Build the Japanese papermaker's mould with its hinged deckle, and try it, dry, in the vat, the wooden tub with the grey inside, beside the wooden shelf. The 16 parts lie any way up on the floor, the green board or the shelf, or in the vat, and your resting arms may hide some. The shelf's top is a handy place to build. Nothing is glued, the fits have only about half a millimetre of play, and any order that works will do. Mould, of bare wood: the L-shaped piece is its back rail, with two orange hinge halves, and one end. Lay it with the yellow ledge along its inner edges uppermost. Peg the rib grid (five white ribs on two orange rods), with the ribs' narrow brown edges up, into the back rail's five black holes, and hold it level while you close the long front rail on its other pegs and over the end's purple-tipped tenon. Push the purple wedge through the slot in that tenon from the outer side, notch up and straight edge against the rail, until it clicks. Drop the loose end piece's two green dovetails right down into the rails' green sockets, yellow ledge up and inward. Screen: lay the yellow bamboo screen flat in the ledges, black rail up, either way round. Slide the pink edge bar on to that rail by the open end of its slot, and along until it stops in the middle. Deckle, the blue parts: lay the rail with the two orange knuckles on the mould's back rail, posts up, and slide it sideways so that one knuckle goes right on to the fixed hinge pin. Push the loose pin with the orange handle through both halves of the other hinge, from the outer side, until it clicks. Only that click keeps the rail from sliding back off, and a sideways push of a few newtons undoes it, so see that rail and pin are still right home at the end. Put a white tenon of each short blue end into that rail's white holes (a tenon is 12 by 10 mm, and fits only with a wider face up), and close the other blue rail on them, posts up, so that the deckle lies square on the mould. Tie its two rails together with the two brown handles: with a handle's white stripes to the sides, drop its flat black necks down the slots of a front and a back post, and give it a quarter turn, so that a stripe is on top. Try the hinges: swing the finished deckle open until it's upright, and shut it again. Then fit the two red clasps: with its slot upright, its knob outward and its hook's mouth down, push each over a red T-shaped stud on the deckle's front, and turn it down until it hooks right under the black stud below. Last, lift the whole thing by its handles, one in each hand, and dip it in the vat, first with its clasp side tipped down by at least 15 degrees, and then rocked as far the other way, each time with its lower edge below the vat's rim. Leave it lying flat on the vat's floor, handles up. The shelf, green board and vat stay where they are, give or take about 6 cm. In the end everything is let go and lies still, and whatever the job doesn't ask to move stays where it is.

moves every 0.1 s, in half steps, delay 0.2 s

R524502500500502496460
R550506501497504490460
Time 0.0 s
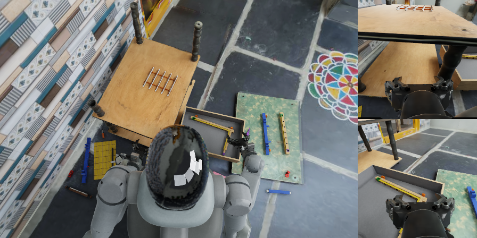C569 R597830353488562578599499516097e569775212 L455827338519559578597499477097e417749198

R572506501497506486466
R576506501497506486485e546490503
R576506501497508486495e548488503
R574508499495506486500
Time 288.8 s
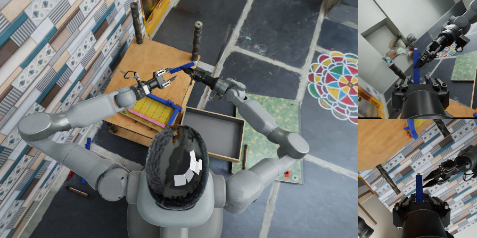C569 R506727407413494548463443427022e625722297 L500731403574522563540561431040e373687307

L509500515
L509500515
L509500513
L509498513
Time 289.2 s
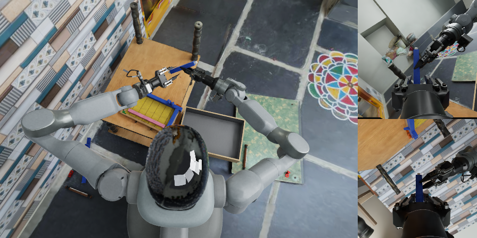C569 R506727407413494548463443427022e625722297 L503732406575522563540561431040e375686311

L507498512
L503498510500500500460
L498498506500500500460
L498496504502500500472
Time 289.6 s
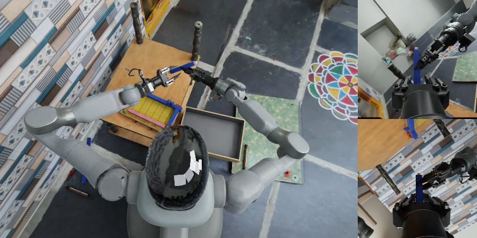C569 R506727407413494548463443427022e625722297 L505732407575523563540561431029e376686313

L502498500500500500481
L502498500500500498481
L502498500500500498481
hold
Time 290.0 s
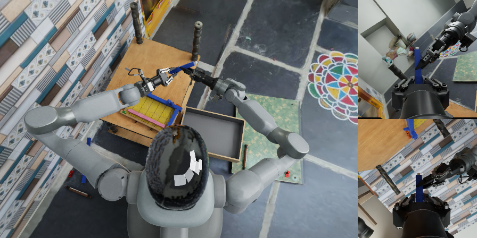C569 R506727407413494548463443427022e625722297 L504732408575522563540561431020e376686313

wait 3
R502500500
R504500500
R504500500500502500514
R504500500500500500514
R502502500500500500512
R502504502
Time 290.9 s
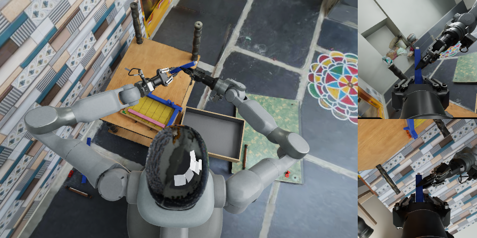C569 R506726407413494548463443426031e625722297 L505732407575522563540560431020e376686313

R502504502
R502504502
R502504500
R521506489
R541506477
R539520477490504497500 L479500517496494502490
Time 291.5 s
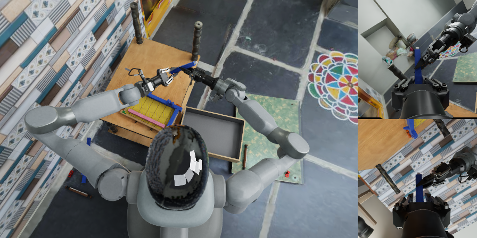C569 R507726407413494548463443426035e625722296 L505732407575522563540560431020e376686313

R525530482484508493500 L458502533490488505490
R493534488482510493465 L440498540488484503490
R474538498478510493465 L434500536486484503490
R460538497478508493476 L432502532486484503490
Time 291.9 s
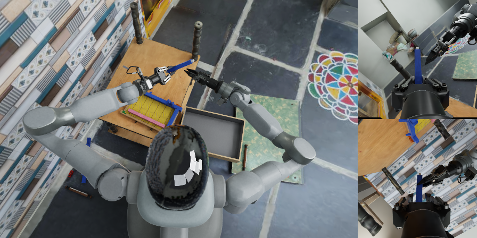C569 R513731405416501554457438434024e628720292 L498733412570527566543557430020e375685310

R456534497480508493495 L429502519484482503490
R452536495478508493500 L426510503480482503490
R458532495480506493500 L443508494482486501490
R457530493480506493500 L449512483482484501490
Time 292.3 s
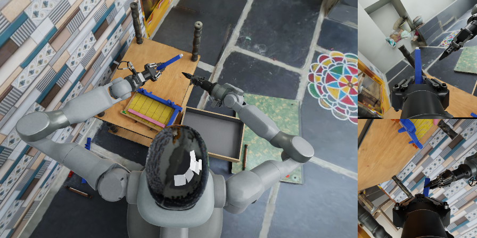C569 R506739406421515559449431449000e627721294 L483735415560538570551549429020e371685304

R458534495477508491500e478516527 L446518471478482501490
R459528491482506493500e478516525 L458512471482486501490
R461522490482506493500 L462514468484488501490
R463530492479508491500 L456524463480486501490
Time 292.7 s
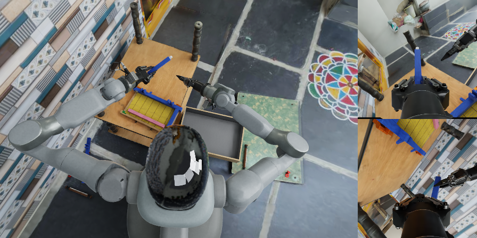C569 R499745406425528561442428462000e623722299 L473739411552548570558540429020e368686298

R461524490482506493500 L456524467482486501490
R465526488482506493500 L458524467484486499490
R467526488481508491500 L456532463482486499490
R465526488481508491500 L456534463480486501490e490500471
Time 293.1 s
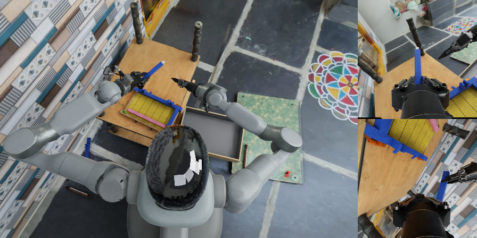C569 R494751405431540560436427477000e619723305 L464744404545558568565531430020e365688291

R465526484481506491500 L456534463480484501490e492500470
R469526486481506489500 L451534461482484501490
R471524488481508489500 L451538459482484499490
R477514491488504495500 L472522476490490499490
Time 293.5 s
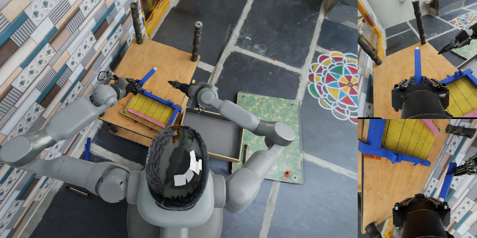C569 R488756403439553558430429491000e613723312 L454751396537568563572521434020e363689285

R479514489488504495500 L470524474488492501490
R483522489483508491500 L460530464484488501490e502446476
R473520486481506491500e458506531 L447536459482484501490e504444472
R481514489488504495500e471508520 L462524472488488501490
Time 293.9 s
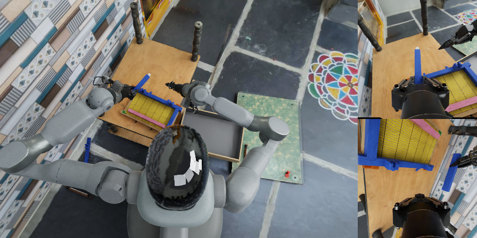C569 R484761401446564554425433505000e606722318 L446757389532575558579513440020e362686279

R481512489488506495500 L466524474490490501490
R483520485483508491500 L460532464486486499490e502476476
R475518482483506491500 L453540457482484499490e509448479
R483514487490504495500 L464524474490490501490
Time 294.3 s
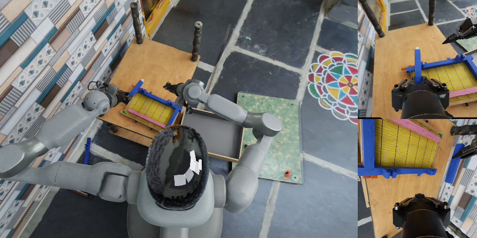C569 R481764398452573549422439515000e599722323 L438763382527580553584507446020e362680275

R483514487488506493500 L471534482492492501490
R485520483481508489500 L471552480488488499490e513464513
R477516479481506491500 L465560480486486499490e515458521
R485512489490504495500 L471540490492492501490
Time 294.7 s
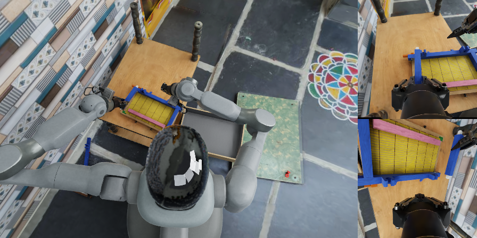C569 R478767395459581543420446526000e592721328 L432771376524584548588501452020e363674273

R485514485488506493500 L488536501
R487520479483508489500 L499540508e510488535
R481518479483506491500e463462524 L499540508e517474543
R487514487490504495500e479456517 L496526504
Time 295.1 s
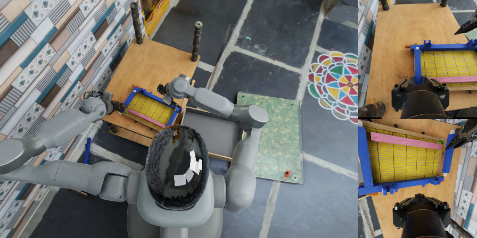C569 R476770393465586537419452534000e586719331 L429779375523586546589500455020e365671276

R500518500498502494500 L496512502
R500526498 L496502504e519466519
R500522498498502498500 L496500504e523456523
R500522496e500484502 L494502500
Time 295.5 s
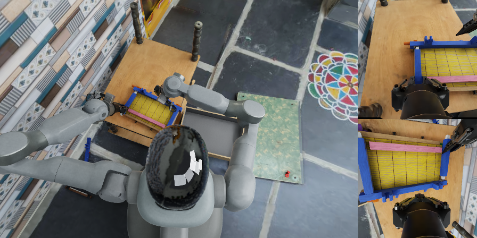C569 R473773391469589533418458539000e581713334 L429783376523586546590499455020e367667282

R500520496e502480502 L496504498
R504520500 L496502500
R504520498 Le513478513
R502514500 Le517474515
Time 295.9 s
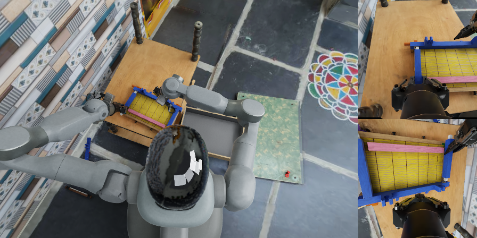C569 R473776390470590532418458539000e581712334 L429783376523586545589500455020e370662284

R502510500 L496500500
R502506500e502488502
R502506498e502488502
R504502502
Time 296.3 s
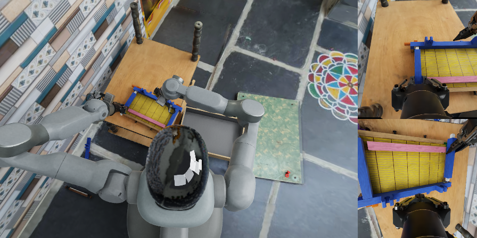C569 R473778390469590532418458540000e581712334 L429783376523586546589500455020e371659285

R504504500
hold
hold
hold
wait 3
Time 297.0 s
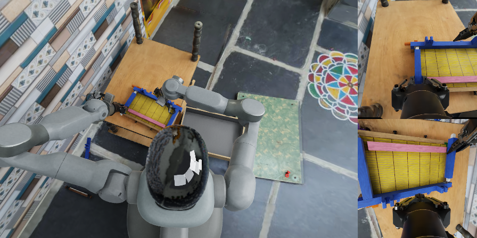C569 R473778390470590532418458540000e581711334 L429783376523586546590500456020e371659285

hold
R498506500 L500506504
R498510500 L502512506
R500510500 L502508504
R498510500 L502508504500498500490
R498512502 L503510508
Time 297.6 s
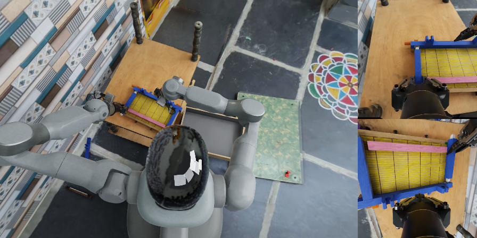C569 R473779390470590532418458540000e581711334 L429785377523586545590500456020e371660287

R498512500 L502508506
R498508498e496492502
R498506498e498490502 Le506492506
R500506500 Le506492506
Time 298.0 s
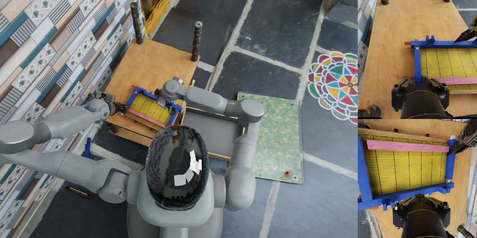C569 R473781390470590532418458540000e581712334 L429786377522586545590500456020e371661288

R500506500
R502506498
R502506498
R502506498
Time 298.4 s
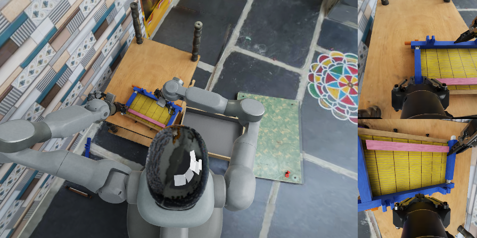C569 R473781390469590532418458540000e581711334 L429786378522586546590500457020e372660289

R502506498
R502506498
R502506498
R502506498
R502506498
R502506498 L502500500
R502506498
R502506498
R502506498
R502506498
R502506498
R502506498
R502506498
R502506498
R502506498
R502506498 L502500502
R502506498 L504502502
R502506498 L502502506
R502506498 L503502508
R502506498 L503502508
R502506498 L503500508
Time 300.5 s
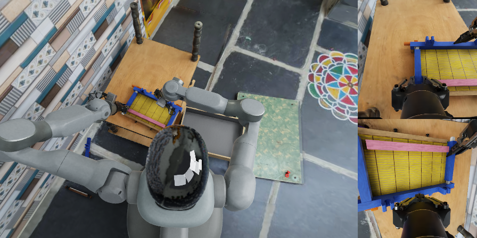C569 R473781390469590532418458540000e581711334 L430786378522586546590500456020e372661290

R502506498 L503500508
R502506498 L503500508
R502506498 L505500508
R502506498 L505500508
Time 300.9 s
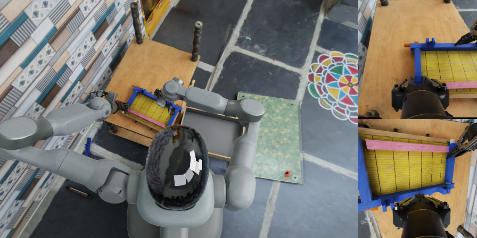C569 R473781390469590532418458540000e581711334 L431786380522586546590500456020e373661292

R502506498 L503500508
R502506498 L503500508
R502506498 L502500504
R502506498
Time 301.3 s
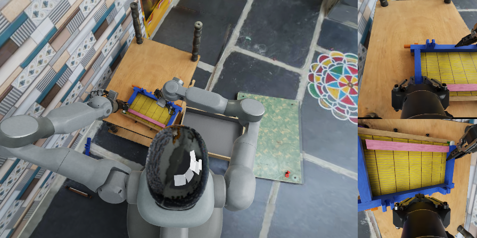C569 R473781390469590532418458539000e581711334 L431786382522586546590500456020e373661293

R502506496
R502506496
R502506498
R502506498
R502506496
R502506496
R502506498
R502506498 L498498500
R502506496 L498498500500500498514
R502506496 L500500500500500498514
R502506498 L498500500500500500512
R502506498
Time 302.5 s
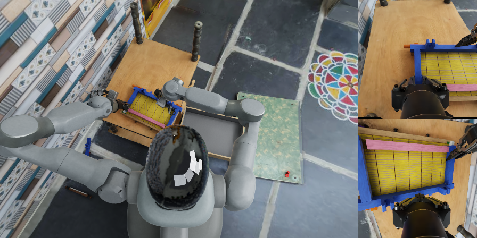C569 R473781390470590532418458539000e581711334 L432786381523586545590499456029e373661293

R502506496
R502506496
R502506498
R502506498 L494480492
R502506496 L489460481
R502506496 L483448455496498502500
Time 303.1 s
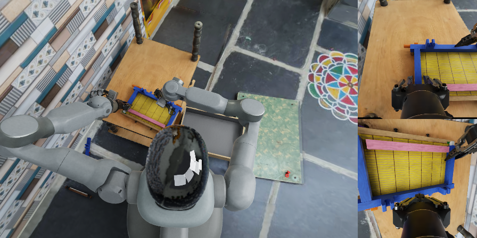C569 R473781390470590532418458539000e581711334 L431785381522586545590500456033e373660291

R502506498 L476444435490496505500
R502506498 L472468432488496505510e531430452
R502506496 L466496434486494507510e537436476
R502506496 L462512434484494507507
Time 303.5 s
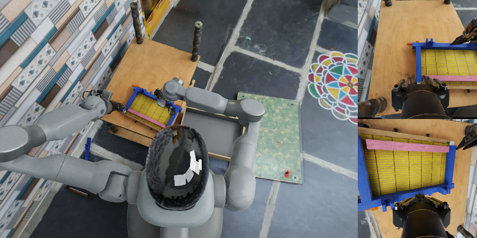C569 R473781390469590532418458539000e581711334 L425775371519589542591500459036e375651280

R502506498 L462518440486494507500
R502506498 L458528445488494507500e524470500
R502506496 L458532445488494507500e527470508
R502506496 L455534447486492505500
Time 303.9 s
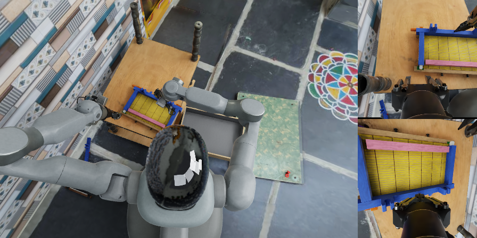C569 R473781390469590532418458539000e581711334 L417778359512593534593501463042e380643277

R502506498 L455534449486492505500
R502506498 L451532453488492505500
R502506496 L449538459490494505500e509494519
R502506496 L450544467490494505500e506502528
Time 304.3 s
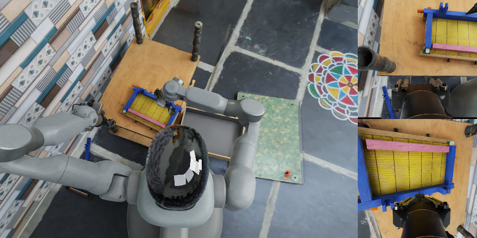C569 R473781390469590532418458539000e581711334 L407785349507596526595502468042e383640279

R502506498 L450546467490492505500
R502506498 L454552475494492502500
R502506496 L457558481494494500500
R502506496 L457560485494494500500
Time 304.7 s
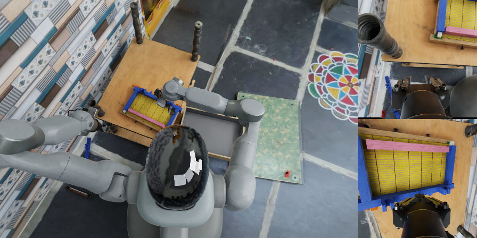C569 R473781390469590532418458539000e581711334 L398794343504598521596502472042e382643283

R502506498 L455558489498492500500
R502506498 L455560487498492500500
R502506496 L457560485498492500500
R502506496 L457560485498492500500
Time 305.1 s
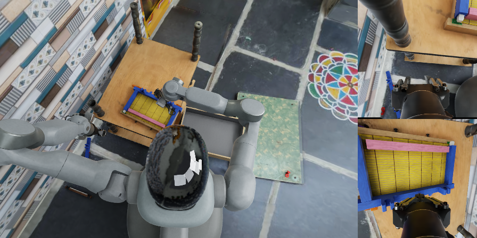C569 R473781390469590532418458539000e581711334 L390806340503598518597501477042e376651286

R502506498 L455560483498494500500
R502506498 L453558485498494500500
R502506496 L455556483500492500500
R502506496 L455556483500492500500
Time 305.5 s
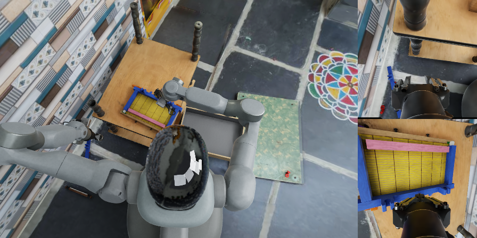C569 R473781390469590532418458539000e581711334 L381818337503598517598501481042e371661287

R502506498 L455558479500494500500
R502506498 L453556481500494500500
R502506496 L452556477500492500500
R502506496 L453554479502492500500
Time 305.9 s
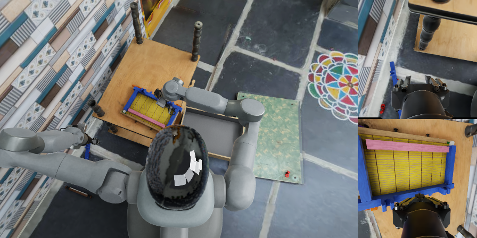C569 R473781390469590532418458539000e581711334 L373830333503598518599500485042e366672285

R502506498 L454554475502492500500
R502506498 L452554473502492500500
R502506496 L452552471502494500500
R502506496 L450550469502492502500
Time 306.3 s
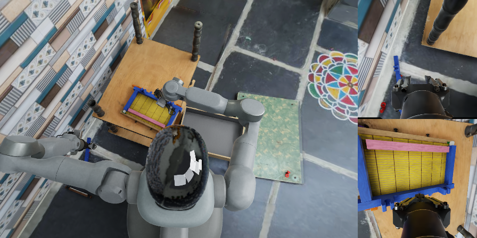C569 R473781390469590532418458539000e581711334 L364841328502598519600500491042e363682281

R502506498 L450550469502492502500
R502506498 L452548467502492500500
R502506496 L450544465504492500500
R502506496 L452540467504492500500
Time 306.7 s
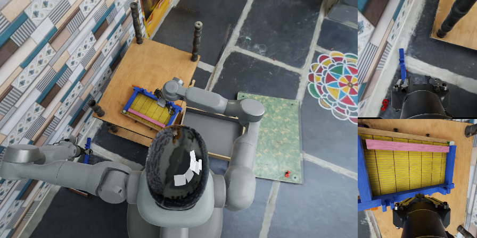C569 R473781390469590532418458539000e581711334 L355851322501598521600500496042e361691277

R502506498 L460534468502494500500
R502506498 L469526478502496502500
R502506496 L479516485
R502506496 L485512487502498500500
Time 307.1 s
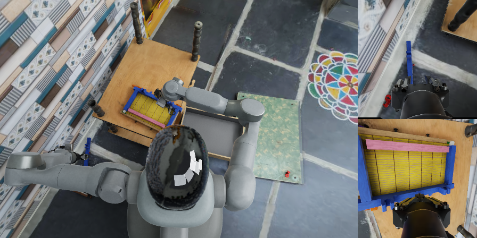C569 R473781390469590532418458539000e581711334 L348858317500597524600500500042e360698273

R502506498 L485510489502496500500
R502506498 L485512483
R502506496 L487510489502498500500
R502506496 L489510489
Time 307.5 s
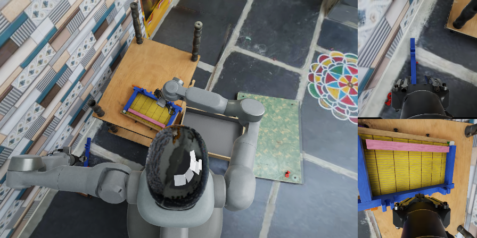C569 R473781390469590532418458539000e581711334 L345860315500597525600500501042e360701271

R502506498 L489510489
R502506498 L489508489502498500500
R502506496 L492506493
R502506496 L495504492
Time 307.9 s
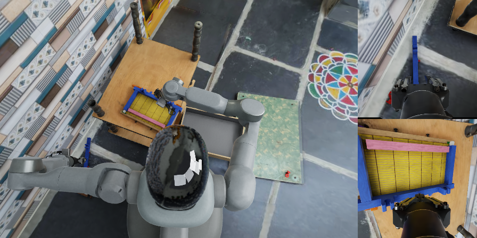C569 R473781390469590532418458539000e581711334 L343862313500596526600500502042e360703270

R502506498 L498502496
R502506498
R502506496
R502506496
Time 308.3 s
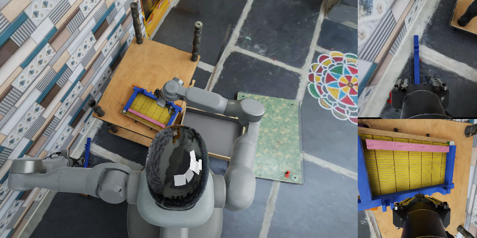C569 R473781390469590532418458539000e581711334 L342862312500596526600500503042e360704269

R502506498
R502506498
R502506496
R502506496
R502506498 L496516494
R502506498 L491532487498500502500
R502506496 L495544486
R502506496 L498540494
R502506498 L502536496
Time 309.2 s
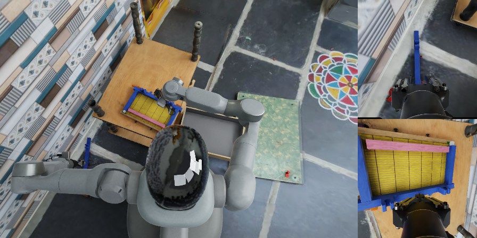C569 R473781390469590532418458539000e581711334 L342867309500597525600500502042e360708267

R502506498 L500528498
R502506496 L498514500
R502506496 L496512502
R502506498 L498514506
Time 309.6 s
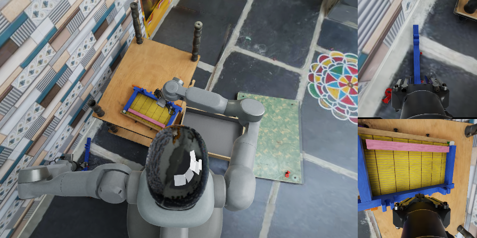C569 R473781390469590532418458539000e581711334 L343874308499597525600500503042e361716263

R502506498 L500516506
R502506496 L497512508
R502506496 L496512506
R502506498 L498512506
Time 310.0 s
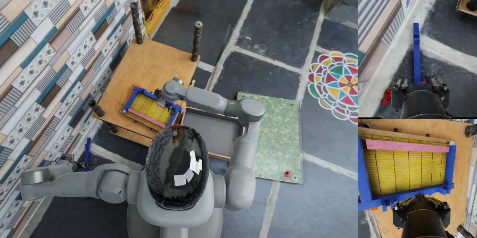C569 R473781390469590532418458539000e581711334 L342877309499597525600500503042e362720262

R502506498 L500512504
R502506496 L498506504500498500460
R502506496 L498502502500498500460
R502506498 L500500504500500500470
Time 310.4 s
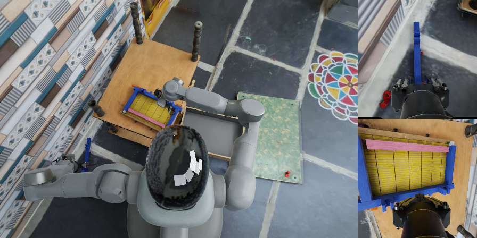C569 R473781390469590532418458539000e581711334 L342879309499597525600500503031e363722261

R502506498 L500500504500500500481
R502506496 L500500504500500500481
R502506496 L500500502500498500481
R502506498
R502506498
R502506496
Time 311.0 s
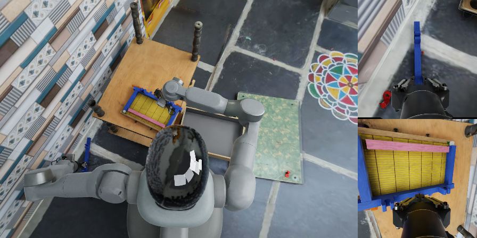C569 R473781390469590532418458539000e581711334 L342879309499597525600501503020e363722261

R502506496
R502506498
R502506498
R502506496
R502506496
R502506498 L502476502
R502506498 L502452502
R502506496 L512436503498514498490
R502506496 L532434500492524497490
R502506498 L546446497488530497490
